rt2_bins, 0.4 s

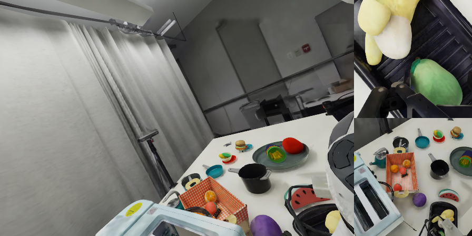R 309 142 29, 0 -36 -93, -100 4 -1, 76. Camera 343 449 469, 66 -75 -6, -69 -58 -44

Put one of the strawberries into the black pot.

0 127 127 130 127 129 128 35
